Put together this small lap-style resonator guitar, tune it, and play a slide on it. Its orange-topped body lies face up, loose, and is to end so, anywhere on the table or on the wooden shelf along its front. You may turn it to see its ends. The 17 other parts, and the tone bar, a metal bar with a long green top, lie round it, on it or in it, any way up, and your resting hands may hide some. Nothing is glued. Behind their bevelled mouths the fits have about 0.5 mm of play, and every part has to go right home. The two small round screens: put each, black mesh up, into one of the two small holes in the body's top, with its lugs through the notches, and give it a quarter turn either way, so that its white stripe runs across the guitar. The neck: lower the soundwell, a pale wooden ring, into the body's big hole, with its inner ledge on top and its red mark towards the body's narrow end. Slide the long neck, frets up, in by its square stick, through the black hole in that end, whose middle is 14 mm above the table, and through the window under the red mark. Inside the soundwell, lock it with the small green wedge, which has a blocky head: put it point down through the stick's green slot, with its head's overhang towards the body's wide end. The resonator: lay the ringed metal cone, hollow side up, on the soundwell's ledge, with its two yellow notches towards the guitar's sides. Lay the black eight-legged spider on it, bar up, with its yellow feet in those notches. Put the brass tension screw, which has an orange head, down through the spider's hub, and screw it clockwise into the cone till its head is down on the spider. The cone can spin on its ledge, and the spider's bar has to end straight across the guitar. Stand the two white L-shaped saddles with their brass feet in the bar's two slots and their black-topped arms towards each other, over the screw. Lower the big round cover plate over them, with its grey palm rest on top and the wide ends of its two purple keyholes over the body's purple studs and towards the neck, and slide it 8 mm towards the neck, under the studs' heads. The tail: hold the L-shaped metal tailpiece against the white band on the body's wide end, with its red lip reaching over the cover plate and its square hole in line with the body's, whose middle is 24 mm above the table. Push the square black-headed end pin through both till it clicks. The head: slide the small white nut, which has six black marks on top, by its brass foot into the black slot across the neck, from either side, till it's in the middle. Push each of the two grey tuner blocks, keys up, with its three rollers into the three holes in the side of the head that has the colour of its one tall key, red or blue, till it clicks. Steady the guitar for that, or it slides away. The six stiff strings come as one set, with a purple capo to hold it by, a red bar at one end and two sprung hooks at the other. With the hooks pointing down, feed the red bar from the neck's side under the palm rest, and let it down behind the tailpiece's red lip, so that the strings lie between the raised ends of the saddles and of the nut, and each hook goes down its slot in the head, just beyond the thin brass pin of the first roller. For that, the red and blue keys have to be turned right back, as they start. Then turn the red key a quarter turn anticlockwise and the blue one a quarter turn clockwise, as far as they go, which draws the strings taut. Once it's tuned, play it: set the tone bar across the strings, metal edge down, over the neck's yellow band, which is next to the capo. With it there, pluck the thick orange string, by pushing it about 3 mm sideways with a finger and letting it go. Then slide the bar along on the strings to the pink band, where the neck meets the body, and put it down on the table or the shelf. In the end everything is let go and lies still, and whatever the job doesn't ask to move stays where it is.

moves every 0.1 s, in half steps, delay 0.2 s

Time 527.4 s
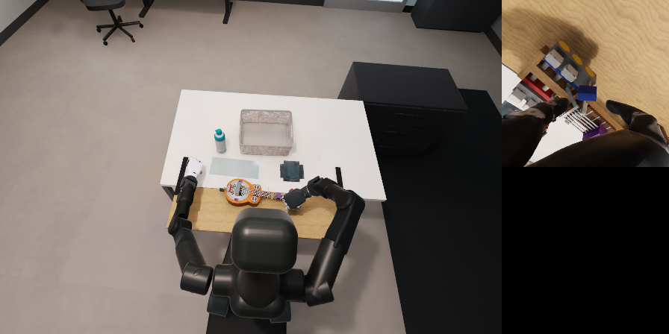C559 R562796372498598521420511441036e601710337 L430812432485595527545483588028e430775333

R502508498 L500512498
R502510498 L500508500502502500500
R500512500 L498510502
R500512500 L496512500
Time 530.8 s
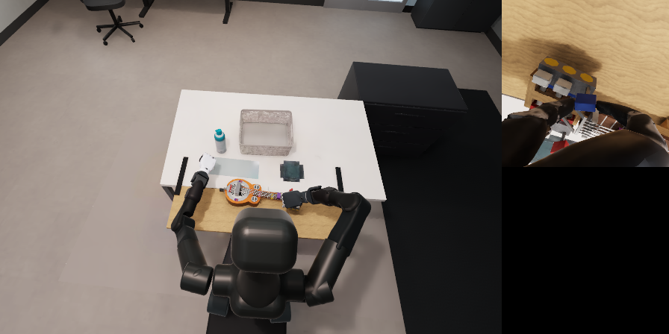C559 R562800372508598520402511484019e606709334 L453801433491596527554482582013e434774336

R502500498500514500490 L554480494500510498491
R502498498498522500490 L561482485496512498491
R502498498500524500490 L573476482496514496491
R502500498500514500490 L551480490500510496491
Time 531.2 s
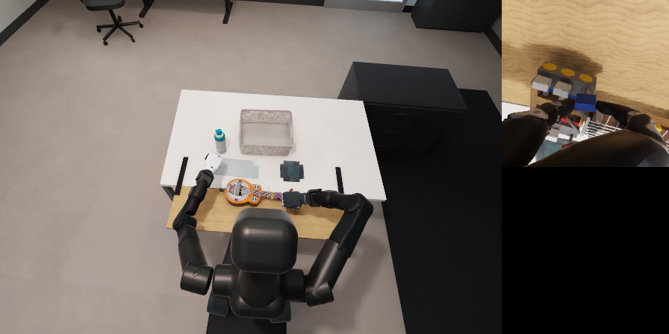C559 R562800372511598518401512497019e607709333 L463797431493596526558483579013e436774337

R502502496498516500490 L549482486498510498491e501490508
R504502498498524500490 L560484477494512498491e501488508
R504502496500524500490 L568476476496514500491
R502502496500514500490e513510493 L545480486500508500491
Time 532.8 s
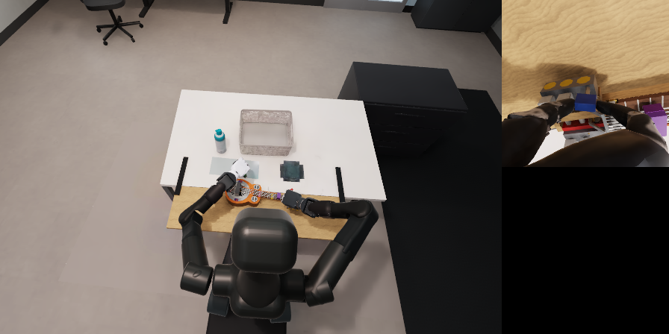C559 R562800372514598513413506548019e615716329 L501788411499599513579493561013e442771341

R498504494500514504490e527544484 L533494463496512504491
R500502494503522508490 L538498447494514506491e501488508
R500504494503524510490 L547496438493520507491e503488510
R500506494501516510490 L529494462496514504491
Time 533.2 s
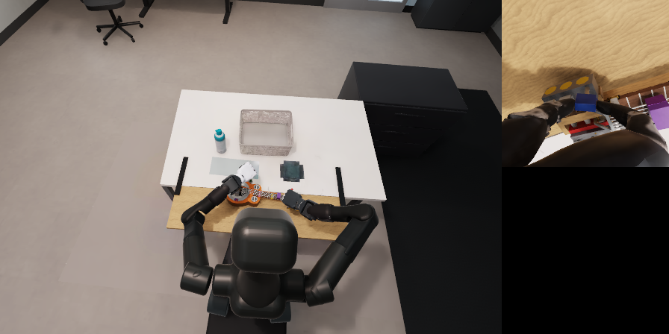C559 R562800372515598514419504559019e619724326 L510787402497600509585497553013e445771342

R499510492501518508490e521586466 L523494462496512504491
R500506494502522506490e515608461 L528500444493516509491
R495510490501526512490 L533500435493518511491
R495512490501522510490 L531498437495518508491
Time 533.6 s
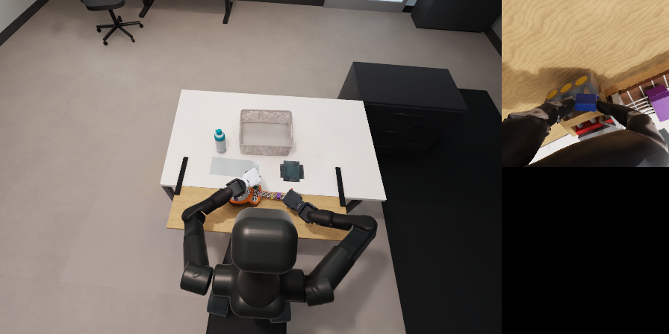C559 R562800372514598515428500569019e623740321 L515787393493600505589504545013e446769343

R495510492501518508490 L524498446494516506491e499480512
R494508494501514508490 L515500457496512506491e493476513
R494506496502510506490 L508498469499510508491
R496502498502506504490 L503498484498506504491
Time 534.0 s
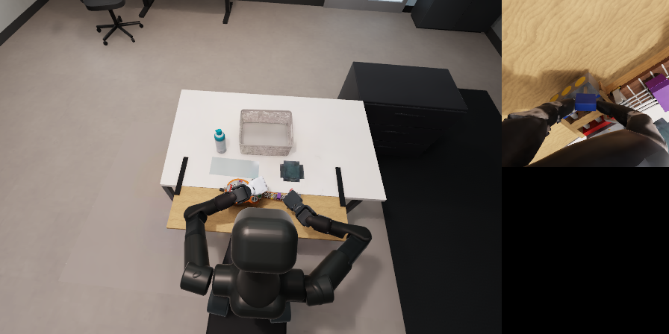C559 R563800372512598515437496578019e622754316 L521788381489599502593510535013e447768345

L503500484498504502491
R498498502502504502490e491538485 L502502480498504504491e493480509
R498498502502506502490e487546483 L502502480498506504491e491474511
R496502500500506504490 L501498486500506504491
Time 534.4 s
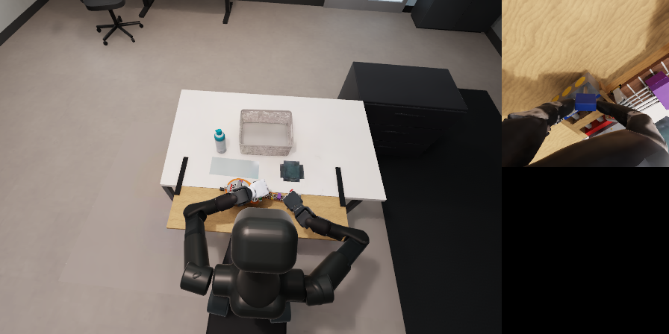C559 R563800372513598516439495579019e621759314 L521788378487599500594513532013e447766346

L501496488498504502491
R500500500500504500490e487538483 L503498484498504502491
Re482548479 L501500484498504504491e495478508
L501502490e493478509
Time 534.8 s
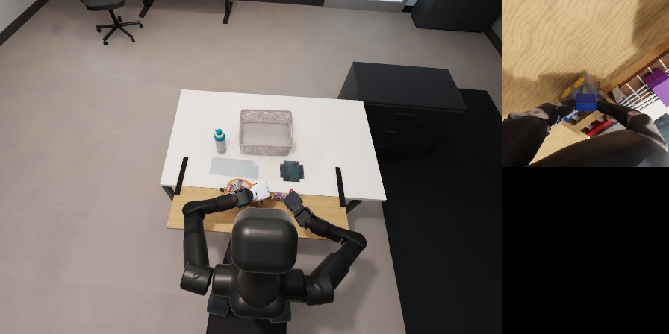C559 R562800372512598516442494581019e620764313 L522787375485599501595514529013e446763347

hold
hold
hold
hold
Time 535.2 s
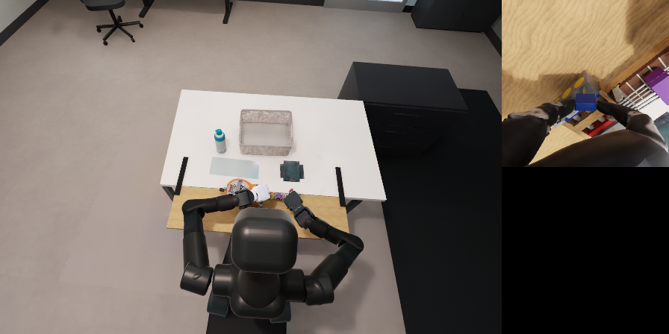C559 R562800372511598516443493582019e619768311 L522788374483599500595516528013e446761348

hold
hold
hold
hold
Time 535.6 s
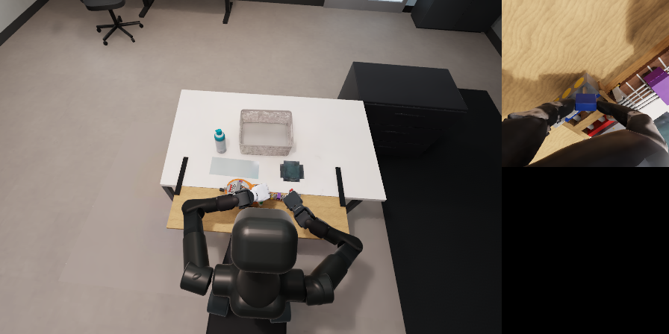C559 R562800372511598516443493582019e618769311 L522788374483599500595516528013e446761348

hold
R502500500500506500490
R502500500500510500490
R500500498500508502490e487522493
R502498502e491520491
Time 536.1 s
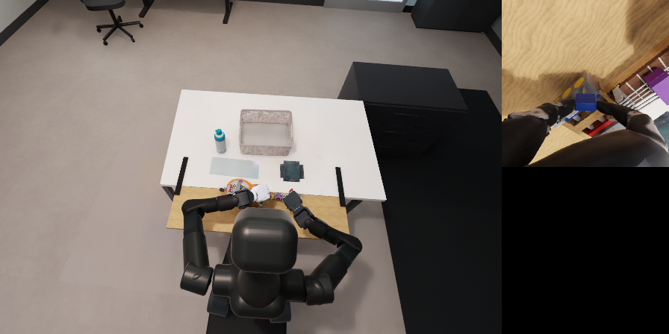C559 R562800371512598515445494583019e617770311 L522788374483599500595516528013e446761348

hold
hold
R502498504
R502498504
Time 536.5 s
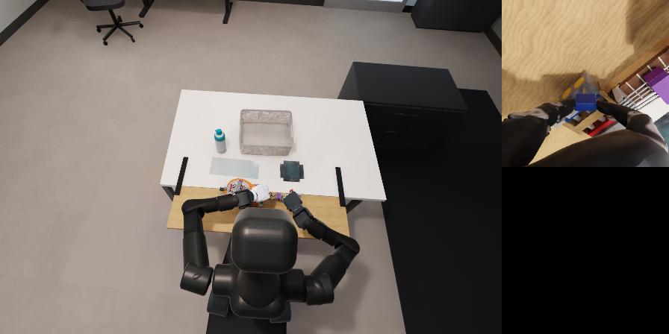C559 R562800371512598515446493584019e616772310 L522788374483599500595516528013e446761348

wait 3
R502498502502500500522
R502498502502500500522
R502500500500500500512
R498502494498498500505
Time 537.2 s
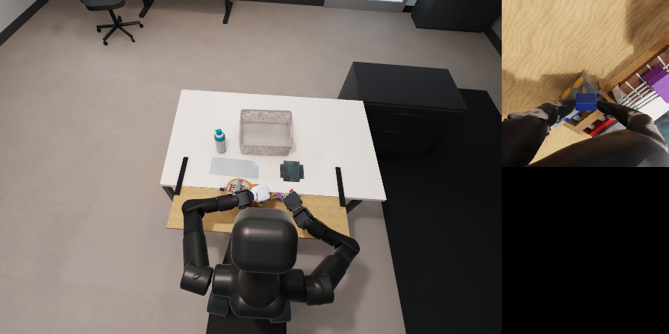C559 R563800372512598516447492584029e616772310 L522788374483599500595516528013e446761348

R498502496
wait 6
R498474498502500500500
R496450496504498500500
R482446497516486499500
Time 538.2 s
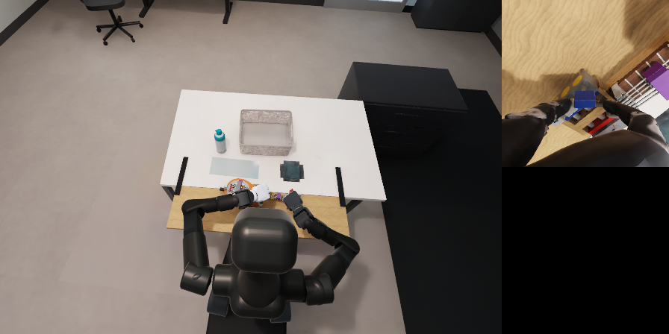C559 R563800371512598515447494585030e616772310 L522788374483599500595516528013e446761348

R472452498526476496500e499514486
R469466492528472494500e500526476
R467478489526472498500
R467484487526472498500
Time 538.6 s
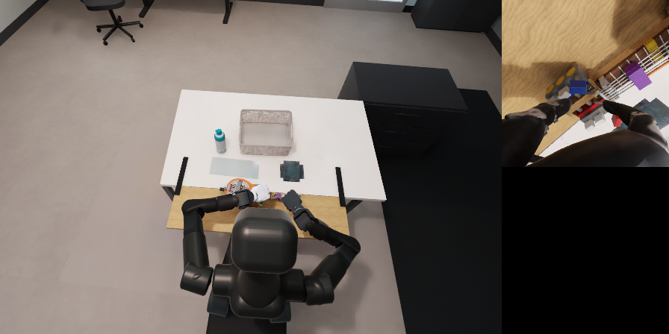C559 R558789371511594531436483574030e617771310 L522788374483599500595516528013e446761348

R471484486526472496500
R473488486524472494500
R475488488524472494500
R475490488526474494500
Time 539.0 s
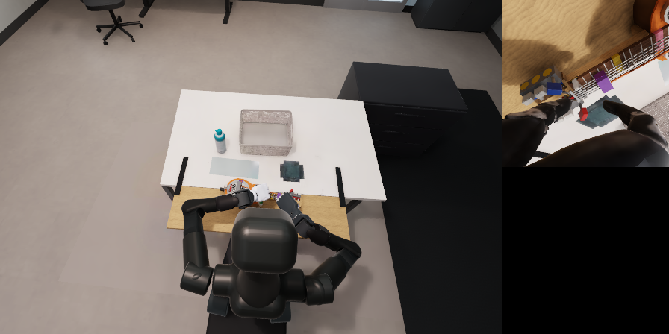C559 R550785369502586551422470554030e618774305 L522788374483599500595516528013e446761348

R475492490526474494500e510508475
R473498486524472496500
R475498490524474496500
R477502492524476494500
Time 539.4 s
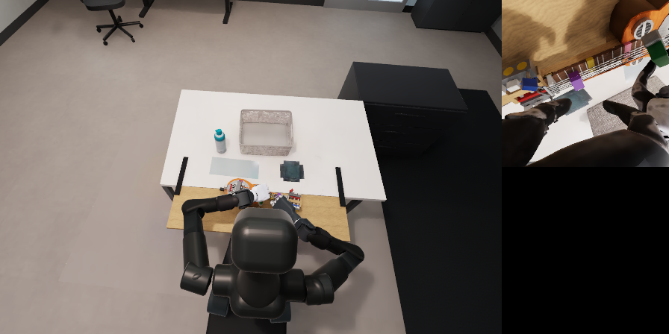C559 R543781366491574566412463530030e620774302 L522788374483599500595516528013e446761348

R473504492524474494500
R473506490524474494500
R475506492524474494500
R473508492524474494500
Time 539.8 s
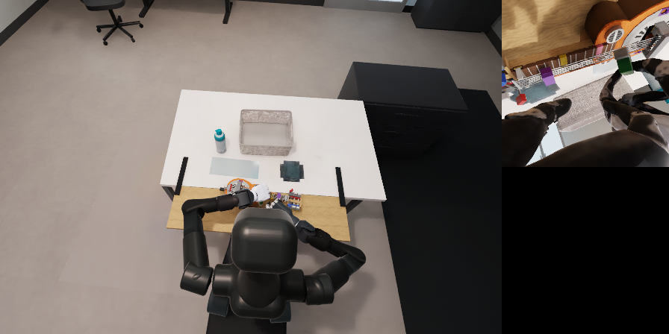C559 R537780364479560577408462505030e621775299 L522788374483599500595516528013e446761348

R473508494526474494500
R472506496524476496500
R474504500522478498500
R480502500516484499500
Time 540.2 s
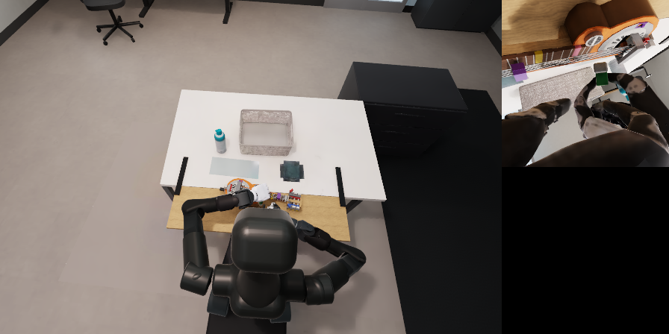C559 R531781362466548581408467480030e621775299 L522788374483599500595516528013e446761348

R487504507510492497500
R487504511506496500500
R487504513504496500500
R487504511506496500500
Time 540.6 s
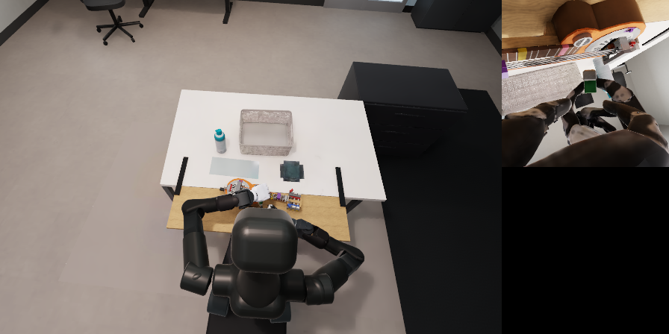C559 R528783362460542581409469471030e620775301 L522788374483599500595516528013e446761348

R489502513506496500500
R489502511
R493500509
R494498502
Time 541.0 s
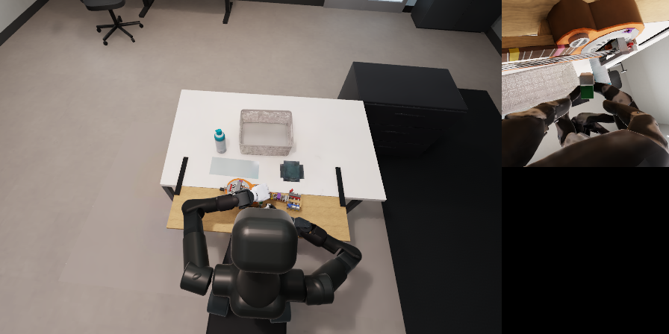C559 R527784364458541581410470468030e618776302 L522788374483599500595516528013e446761348

R496498500
R498498502
R498496502
R498496502
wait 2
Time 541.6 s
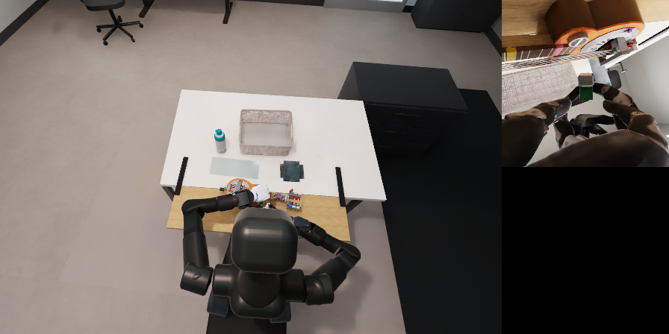C559 R526784365457540581410470468030e617776303 L522788374483599500595516528013e446761348

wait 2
R494504506502500500500
R491508513504502500500
R491508511
R491506511
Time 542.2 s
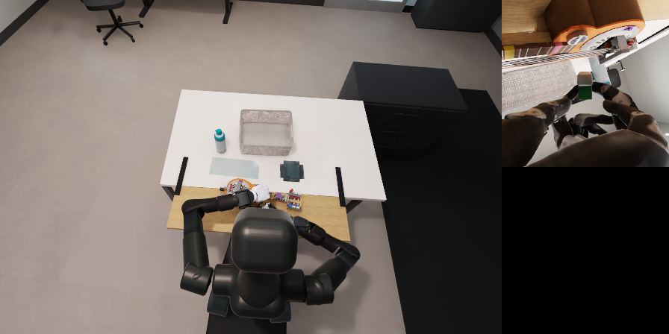C559 R525784366458539582410471468031e617777304 L522788374483599500595516528013e446761348

R493506513
R495504510
R497504508
R497504508
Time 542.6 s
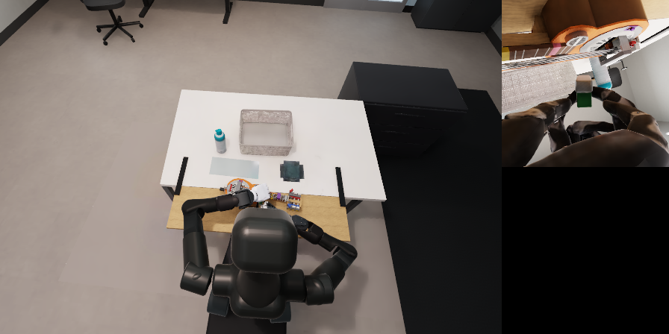C559 R524785368458539582410471468031e615778305 L522788374483599500595516528013e446761348

R496504504
hold
hold
hold
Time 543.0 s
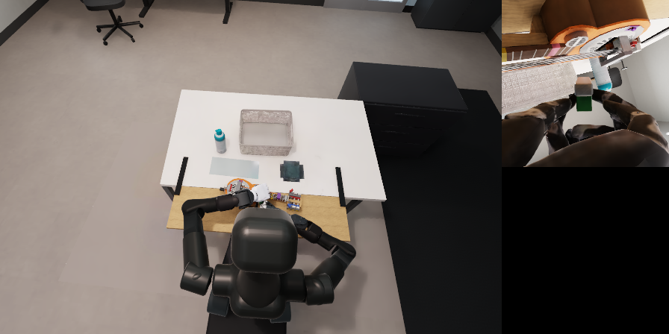C559 R523786369458538582410471468031e614778306 L522788374483599500595516528013e446761348

hold
R502500500500500500467
R502500500500500500467
R500500500500500500492
R500500500500500500492
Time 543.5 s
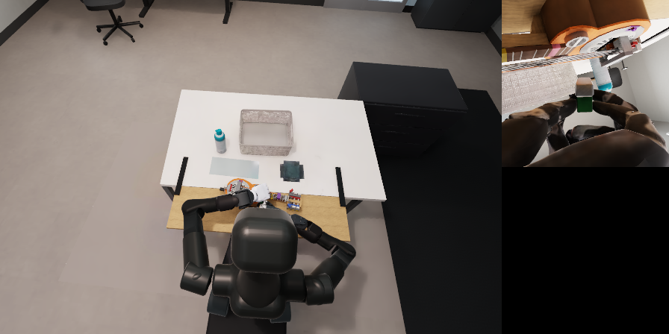C559 R523786369458538582410471468013e614778306 L522788374483599500595516527013e446761348

R500500500500500500492
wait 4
L500500500500500500520
L500500500500500500520
L500500498500500500511
hold
hold
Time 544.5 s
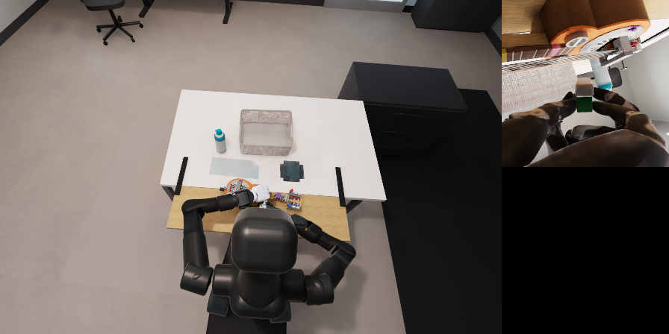C559 R523786369458538582410471468013e614778306 L522788374483599500595516527023e446760349

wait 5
L504478502
L508456501
L499450516497488492500
L488458527493476487500e487472507
R513502509504512496492 L478482530489472485500e480488500
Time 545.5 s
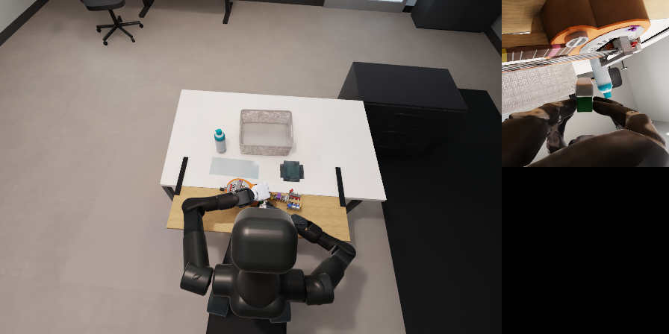C559 R523786369458538582410471468013e614778306 L522782375485599498594515530023e446758349

R524506520509524491492 L472496532491470487500
R528506522509528489492 L474506530489470485500
R528510520507530489492 L476516526487470485500
R526510518509528489492 L474524528487468485500
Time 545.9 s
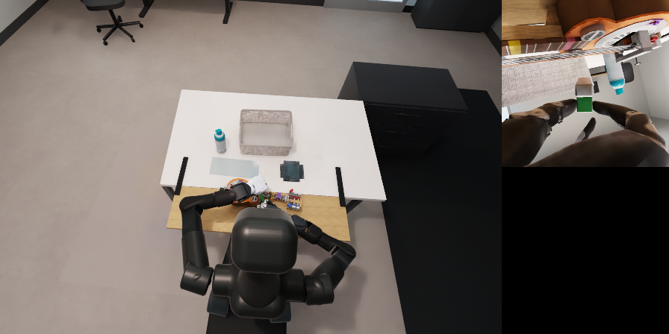C559 R528787374473536589404478480013e613779305 L519779380497599489588507547023e444757349

R524512518509528491492 L474528528487468483500
R524512520507530491492 L474534528487470483500e500556472
R524512520507530489492 L474538526485470485500e507564467
R519510517507526491492 L479544518483472485500
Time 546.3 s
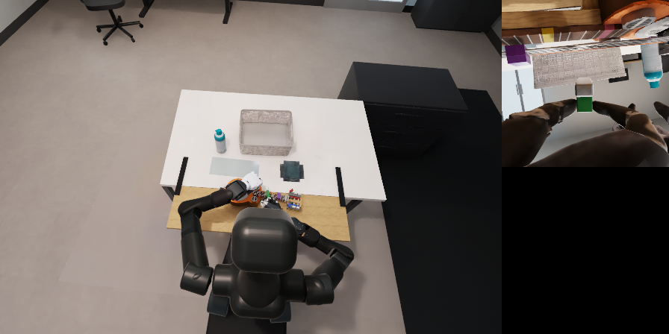C559 R534789379497529596401487501013e611782303 L514782386512598483576502565023e442763346

R515512515506520494492 L485542513487478487500
R513512513504516494492 L485532513491482491500
R509510509502512496492 L489522509494488494500e518540478
R502512502 L494518506496492496500e526542478
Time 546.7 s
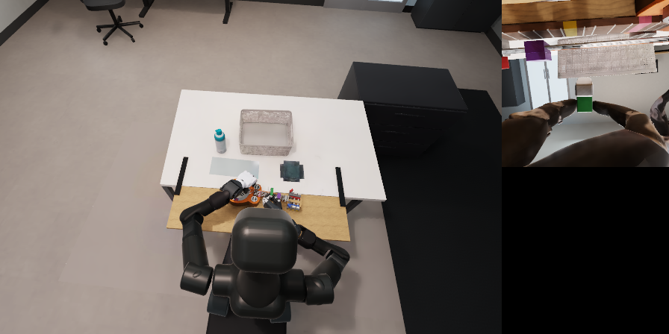C559 R538790382514524596402493516013e608785302 L511789390524594477565502576023e444772341

R500516500 L502522500496496494500
R500518500500502498492 L500524498496496496500
R500516500 L496520502
R498514500e501494508 L496518504498496498500e519526484
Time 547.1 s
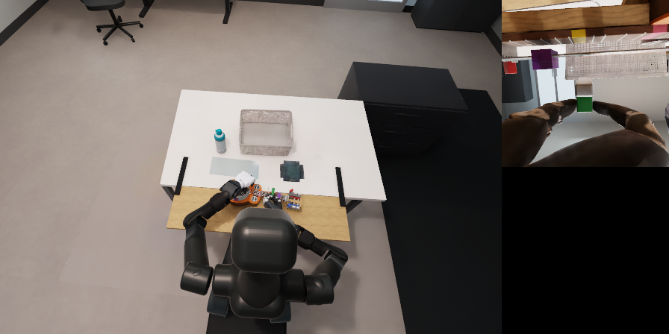C559 R539792383517523596402494519013e607786302 L510792391527593477562502579023e446777338

R500514500500502500492e501492510 L494516504498494498500e525530482
R500510500 L500514498496498496500
L502510496
L500504500
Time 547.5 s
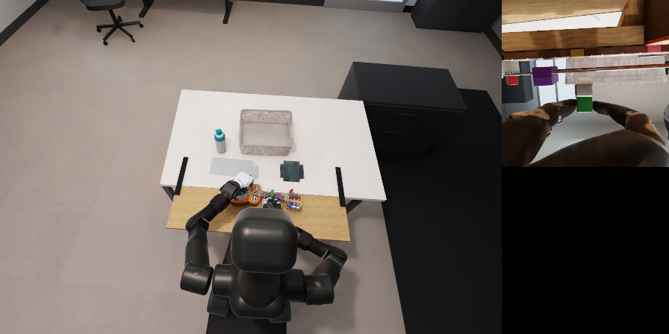C559 R538796382518524596402494519013e606786302 L509794392529593477560501580023e448781336

hold
hold
hold
hold
hold
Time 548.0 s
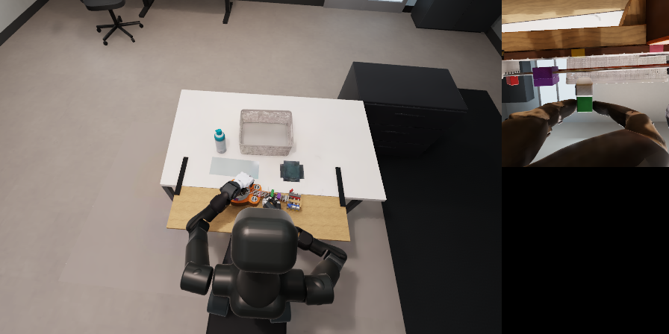C559 R538795382518524596402494520013e606786302 L509795392529593477560501580023e449781336

R502502500502500498492 L498502500500500500534
R502504500 L500502500500500500534
R502508500502500496492 L500500500500498500517
R500508500 L500500500500500500505e516510495
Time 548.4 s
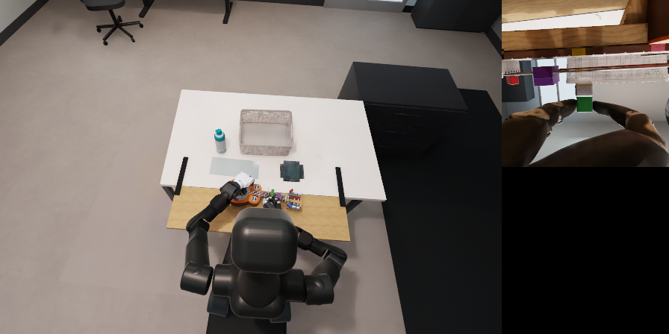C559 R539795383518523596402494520013e606786303 L509795392529593477560502580052e449782335

R500508500502500496492e505490510 Le517512493
R500506498e505488512
hold
R502500502
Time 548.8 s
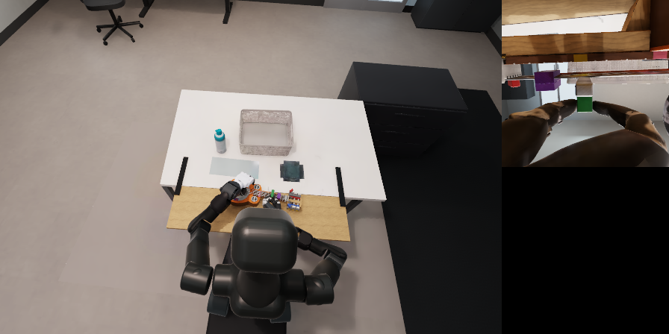C559 R538797382519522596402496520013e606786303 L510795391529593477560501580054e450783335

hold
hold
hold
hold
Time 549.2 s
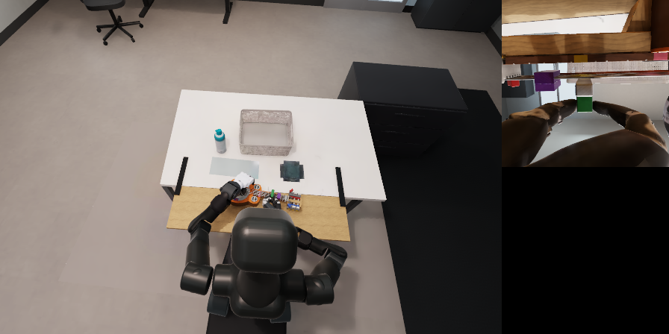C559 R539797383519521596402497520013e607785304 L509795392529593477560501580054e451783335

hold
R500502500 L500510498
R500502498 L498518498
L498518498
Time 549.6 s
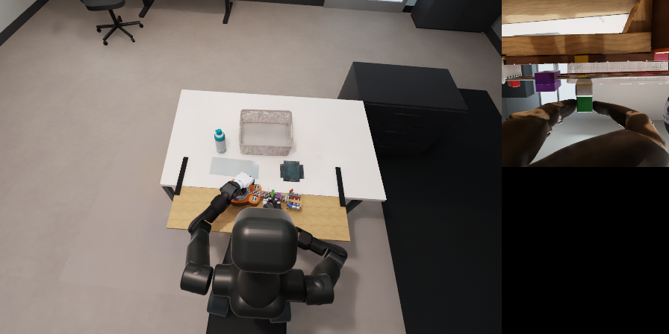C559 R539797383519521596402497520013e607785304 L509795391529593477560502580054e451783334

R500504498 L498514500
L498514500
Re504492506 L498514500e509512489
Re505492508 L498514498e511514489
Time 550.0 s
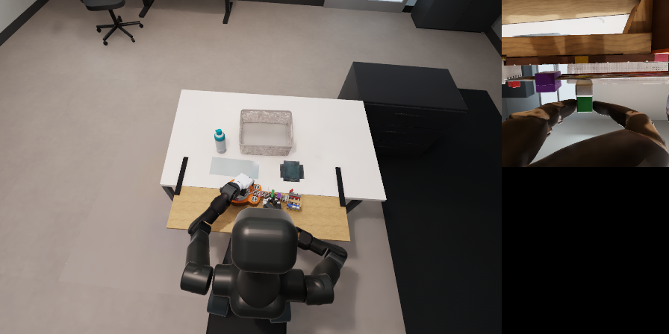C559 R539797383519521596402497520013e607785304 L509798391529593476560502580054e451785333

L500512496
L500510496
L498506498
hold
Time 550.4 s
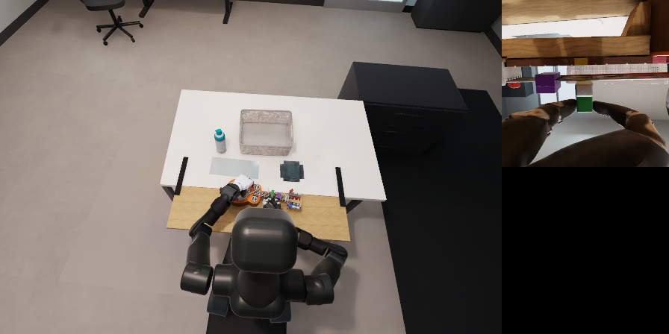C559 R539798382519521596402497520013e607784305 L508801391529593476560502580054e452787331

hold
hold
hold
hold
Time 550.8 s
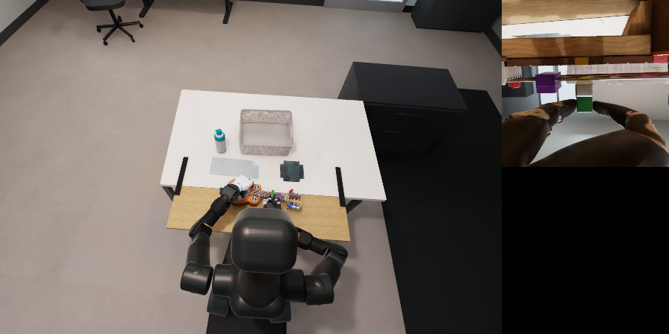C559 R539797382519521596402497520013e607784305 L508801391529593476560502580054e451787331

hold
R500502500
hold
hold
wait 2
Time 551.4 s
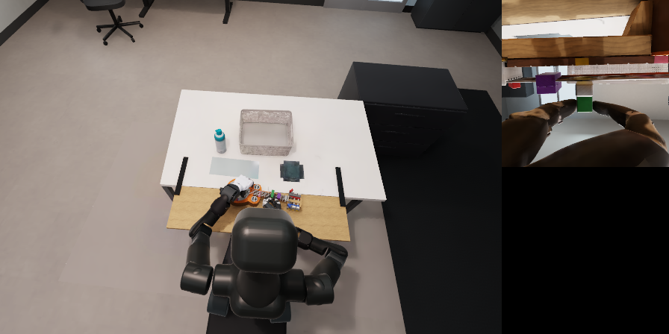C559 R539798383519521596402497520013e607784305 L508801391529593476560502580054e451787330

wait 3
L498500496
L495500492500498502500
L497502490
L499502490
L499504492
L500504494
L500502496
